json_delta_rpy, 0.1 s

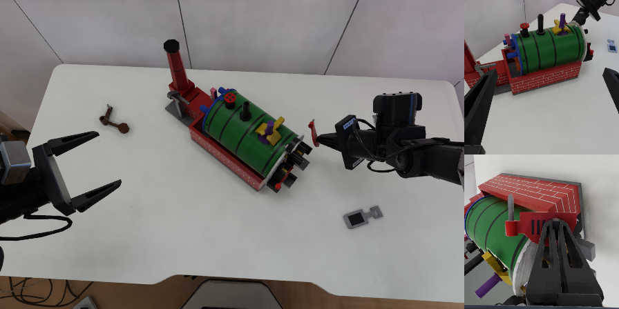R 455 -188 108, 44 55 -71, -63 -38 -68, 6. L 319 231 277, 55 -83 -14, -83 -55 0, 97. Camera 146 11 729, 39 1 -92, 4 -100 0

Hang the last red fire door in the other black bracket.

{"right": {"position": {"x": -4.0, "y": 1.1, "z": 2.9}, "rotation": {"roll": 2.8, "pitch": 2.2, "yaw": -1.9}, "grip": 0.00}, "left": {"grip": 1.00}}
